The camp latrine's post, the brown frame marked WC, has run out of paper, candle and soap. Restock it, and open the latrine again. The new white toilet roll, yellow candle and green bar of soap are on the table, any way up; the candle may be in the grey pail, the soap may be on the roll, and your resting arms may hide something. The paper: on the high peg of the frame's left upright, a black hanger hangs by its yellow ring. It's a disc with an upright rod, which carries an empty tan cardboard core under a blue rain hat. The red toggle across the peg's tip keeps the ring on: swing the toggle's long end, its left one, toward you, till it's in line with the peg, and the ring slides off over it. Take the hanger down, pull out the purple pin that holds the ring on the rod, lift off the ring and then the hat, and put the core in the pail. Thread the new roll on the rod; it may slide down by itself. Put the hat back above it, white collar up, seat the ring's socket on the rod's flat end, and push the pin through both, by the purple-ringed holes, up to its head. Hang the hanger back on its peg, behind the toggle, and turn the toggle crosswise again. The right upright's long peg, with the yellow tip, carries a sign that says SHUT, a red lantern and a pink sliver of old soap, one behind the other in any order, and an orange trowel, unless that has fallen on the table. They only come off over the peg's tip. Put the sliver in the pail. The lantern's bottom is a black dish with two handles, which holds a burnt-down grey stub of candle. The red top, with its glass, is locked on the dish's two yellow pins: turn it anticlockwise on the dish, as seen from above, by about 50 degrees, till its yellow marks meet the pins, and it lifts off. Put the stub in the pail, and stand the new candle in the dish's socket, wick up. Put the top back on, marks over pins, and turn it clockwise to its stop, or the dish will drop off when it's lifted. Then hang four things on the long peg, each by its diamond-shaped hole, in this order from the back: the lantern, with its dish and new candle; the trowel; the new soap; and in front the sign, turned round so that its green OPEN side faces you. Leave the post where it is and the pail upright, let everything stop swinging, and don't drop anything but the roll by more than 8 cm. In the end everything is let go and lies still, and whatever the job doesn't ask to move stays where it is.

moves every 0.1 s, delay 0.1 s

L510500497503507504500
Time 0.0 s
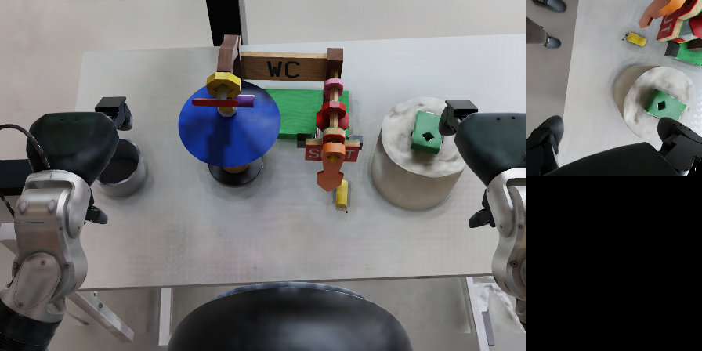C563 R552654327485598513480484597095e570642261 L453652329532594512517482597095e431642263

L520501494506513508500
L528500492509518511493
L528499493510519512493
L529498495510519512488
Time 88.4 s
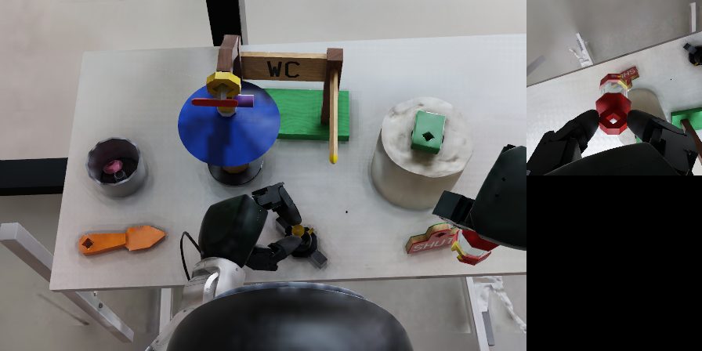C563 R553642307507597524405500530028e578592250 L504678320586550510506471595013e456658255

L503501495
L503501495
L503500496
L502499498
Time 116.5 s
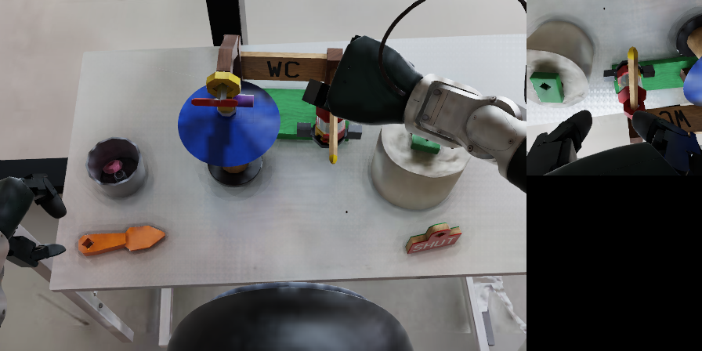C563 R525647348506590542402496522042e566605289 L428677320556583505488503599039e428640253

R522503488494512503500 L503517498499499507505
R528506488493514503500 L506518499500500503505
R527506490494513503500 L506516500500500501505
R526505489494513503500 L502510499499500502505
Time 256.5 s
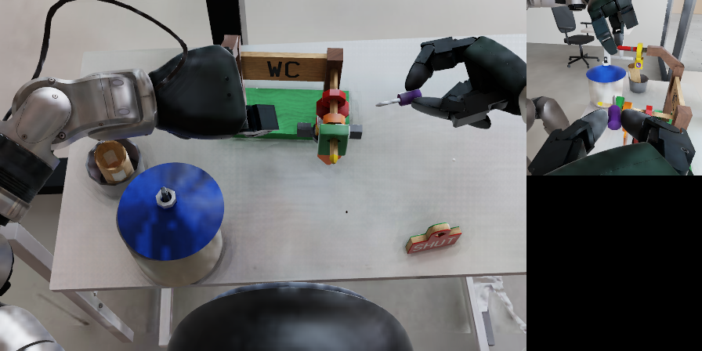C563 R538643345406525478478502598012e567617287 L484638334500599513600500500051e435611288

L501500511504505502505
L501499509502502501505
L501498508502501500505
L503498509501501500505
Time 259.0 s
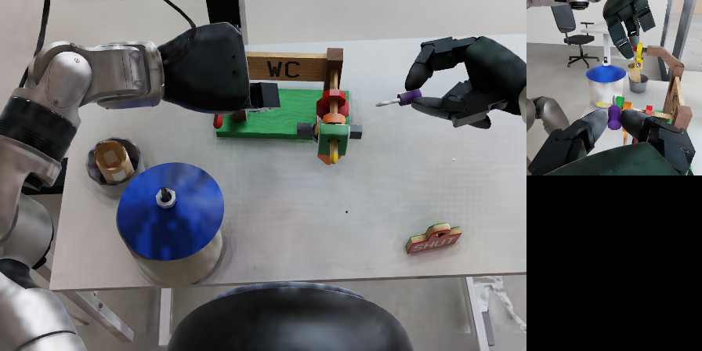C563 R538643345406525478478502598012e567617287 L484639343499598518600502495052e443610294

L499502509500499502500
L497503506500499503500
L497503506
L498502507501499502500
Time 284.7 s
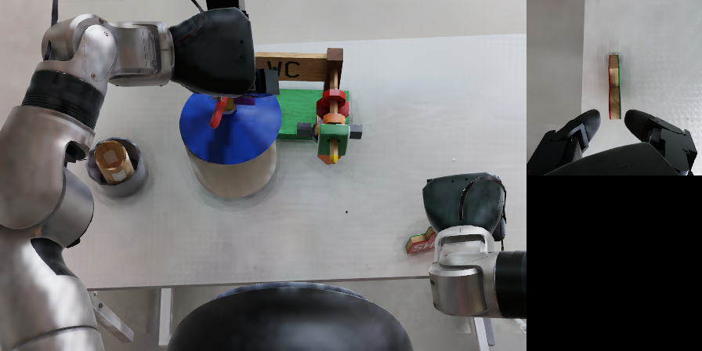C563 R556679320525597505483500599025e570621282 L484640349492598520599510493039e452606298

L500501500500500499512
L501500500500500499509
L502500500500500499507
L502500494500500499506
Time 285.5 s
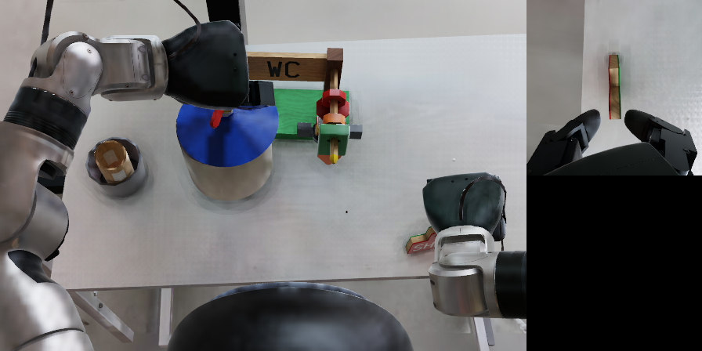C563 R556679320525597505483500599025e570621282 L482642345490598519599511496049e445609295

L498493483501502498506
L495493485501502498507
L494493485501502499506
L493494487500502499506
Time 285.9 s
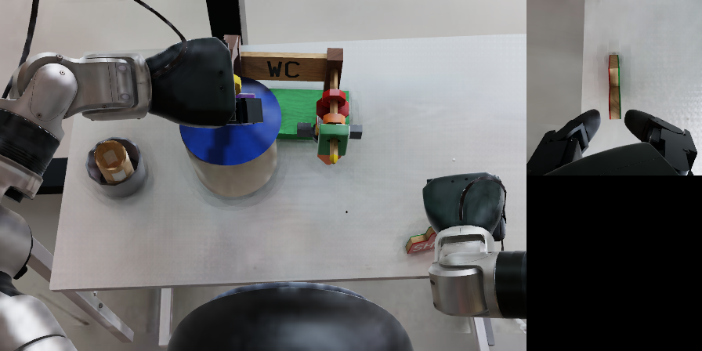C563 R556679320525597505483500599025e570621282 L478641340490598520599511495050e438609291

L492495490500501498506
L489497494500501499506
L487497497500501499505
L486498501501501499505
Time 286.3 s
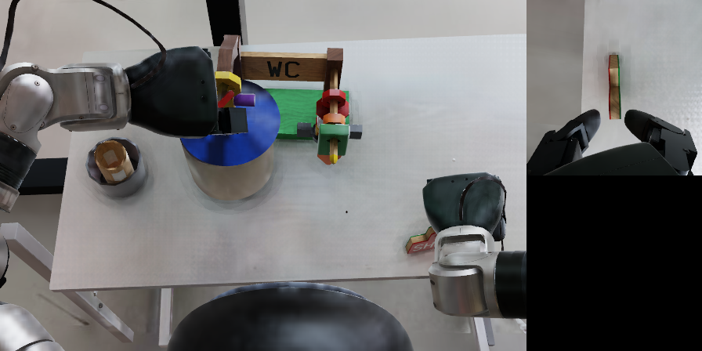C563 R556679320525597505483500599025e570621282 L475639336491598519599510494051e435609288

L485499505501501500505
L486499509501500500505
L488499511501500501505
L492500508500500501505
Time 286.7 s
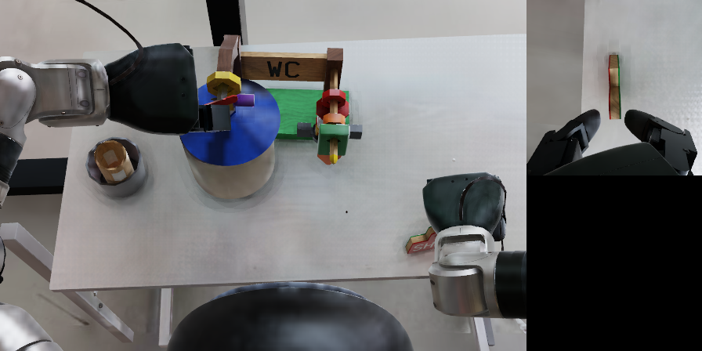C563 R556679320525597505483500599025e570621282 L470639338493598520599509492052e435608288

L493500507500499501505
L494500507500499501505
L496500506
L497501504
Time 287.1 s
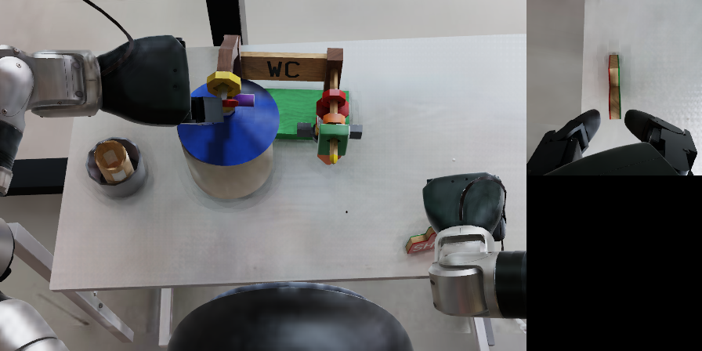C563 R556679320525597505483500599025e570621282 L469639340493598519599509492052e436607289

L498500503
L500499501
L501499498
L504499496
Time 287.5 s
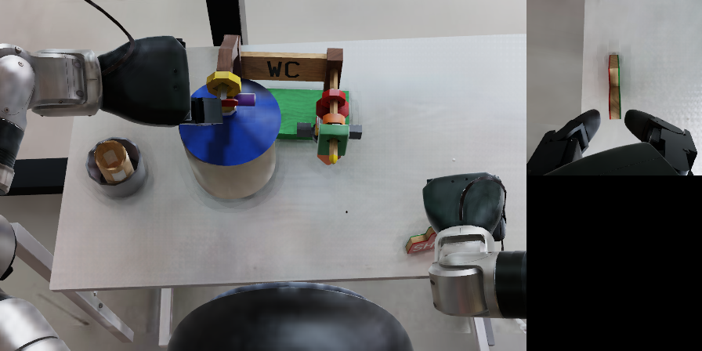C563 R556679320525597505483500599025e570621282 L468640340491598519599510493052e436607290

L506497495
L507498496
L504498498
L503498499
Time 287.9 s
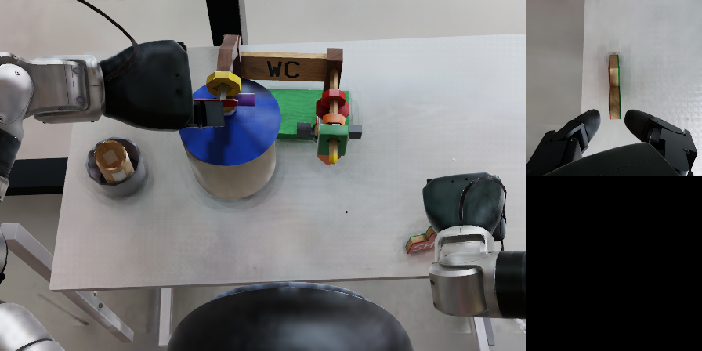C563 R556679320525597505483500599025e570621282 L469639339490598520599511494052e435608288

L502499499
L502499500
hold
hold
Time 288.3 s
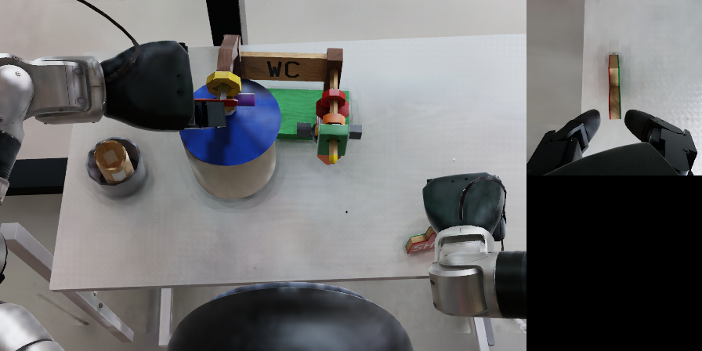C563 R556679320525597505483500599025e570621282 L469639338491598520599510494052e435608288

hold
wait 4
R502507499 L499491496
R503513499500499500500 L499482492
R503516501 L496480490499496498500
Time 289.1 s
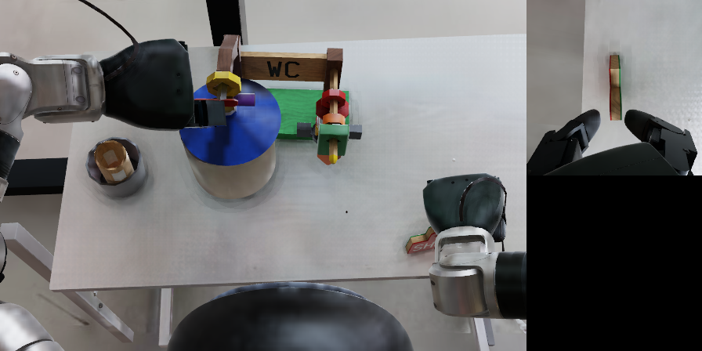C563 R557680320525597504483500599025e570621282 L469638338491598520599510495052e434607288

R502516503500497500500 L494484489498493496500
R501512502 L484500492496487494500
R501508502 L477515494495484494500
R500505500 L483514498497488496500
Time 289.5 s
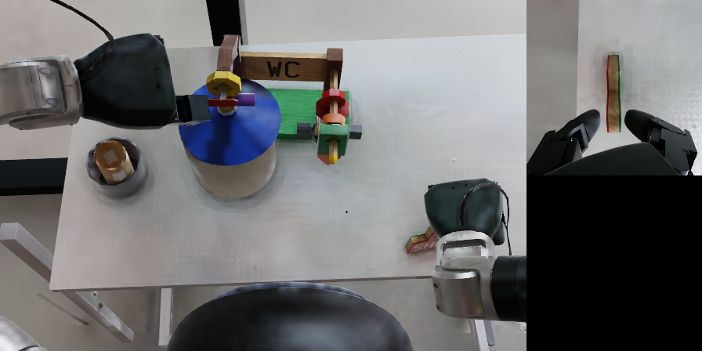C563 R558684321525597505482500598025e570623282 L464635335493599515600506506052e430606283

R499503499 L485513500498487495500
R499502499 L482517501497484494500
R499502499 L485513501497487496500
R499502499 L488511502498489496500
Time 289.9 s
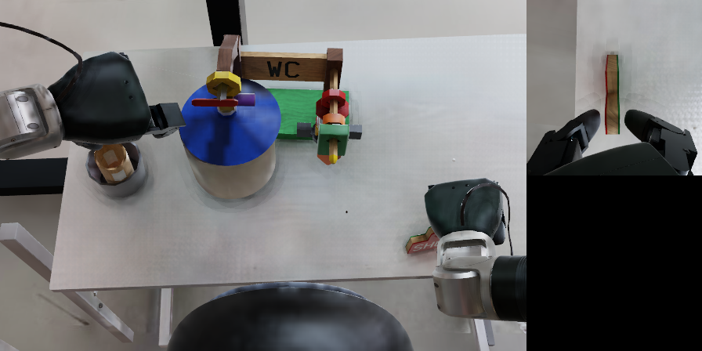C563 R558685321525597505481500598025e570623282 L457642334496599509597502523052e427609278

R499501499 L487513501498488497500
L485516500497487497500
L489510501498491498500
L491509501498492498500
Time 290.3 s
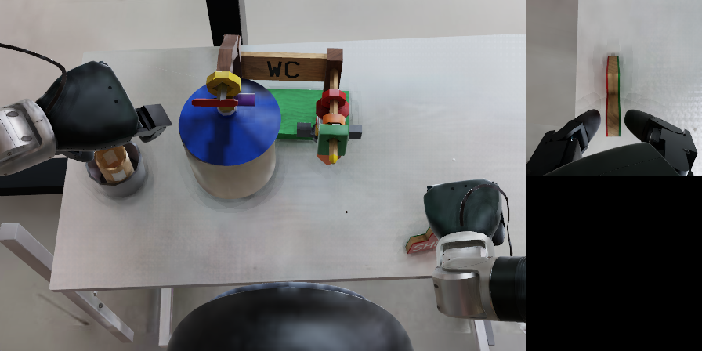C563 R558685321525597505481500598025e570624282 L453647334498600506593499536052e425611276

L490509500498493498500
L491508500499493498500
L492506500499494499500
L492506500499494499500
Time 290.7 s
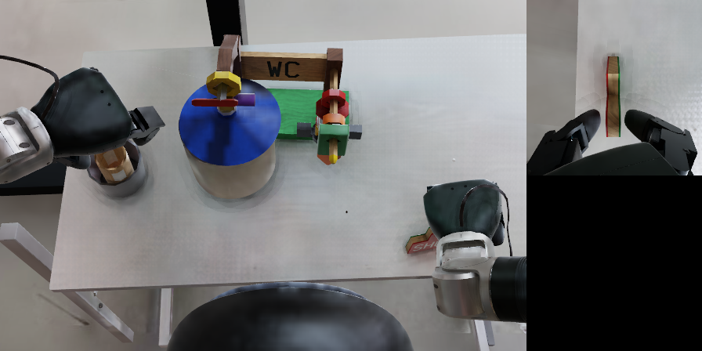C563 R558685321525597505481500598025e570624282 L451650334500600504591498542052e425612275

L492506500498494499500
L492507499498494499500
L494504499499496500500
R500501500500500500473 L495503499
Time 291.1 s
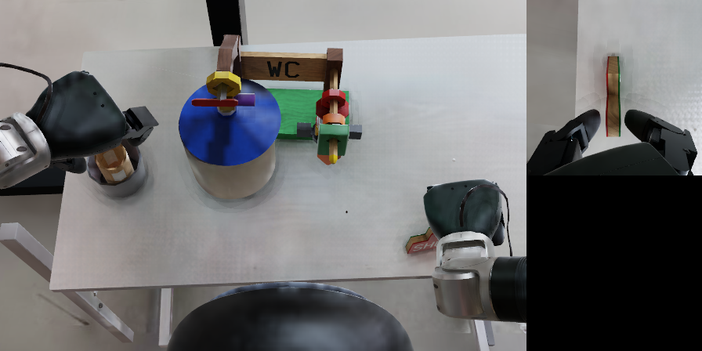C563 R558685321525597505481500598025e570624282 L449651335502600503588497548052e424612274

R500500500500500500473 L497501499
R500500500500500500484 L497501499
R500500500500500500494 L497501499
R501500501500500500494 L497501499
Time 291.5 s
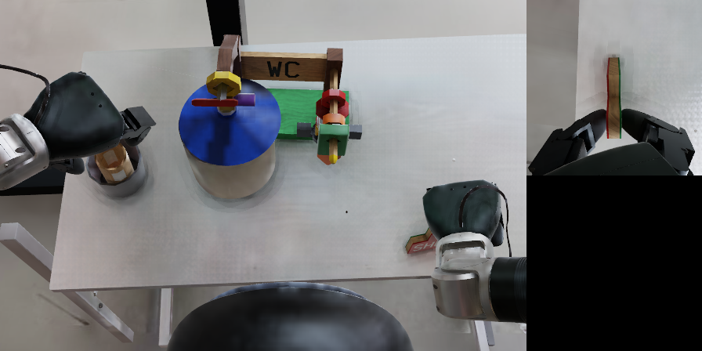C563 R558685321525597505481500598010e570624282 L449652335502600503587497549052e424612274

R501500501500500500494 L498501499
R500500500
hold
hold
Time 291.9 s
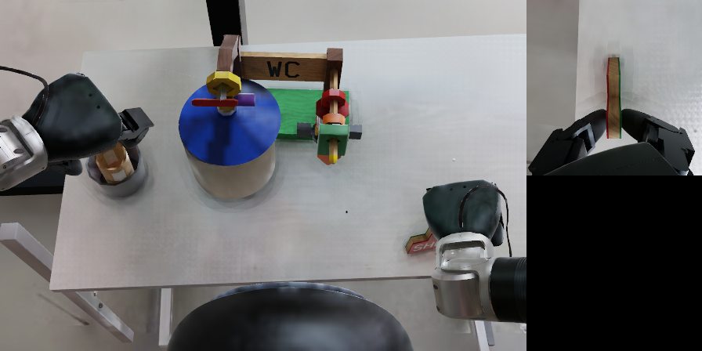C563 R558685321525597505481500598010e570623282 L448652334501600502587498549052e424612274

hold
R500490501
R500480501
R499479498501494499494
R498484494502488499494
R495494494502482499494
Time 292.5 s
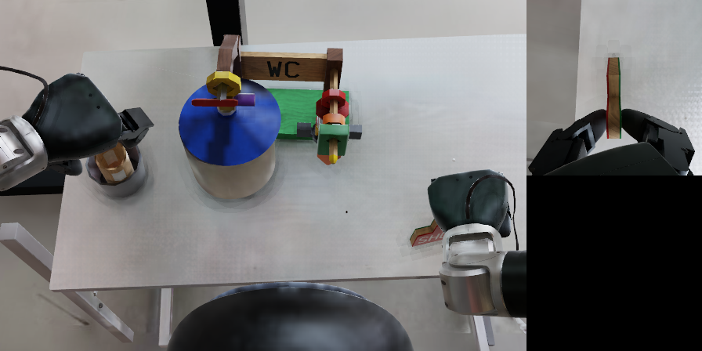C563 R558679321525596507477499597010e571619282 L448652334501600502587498549052e424612274

R491500496503478500494
R489505498501476500494
R490505499501475500494
R492504502500475500494
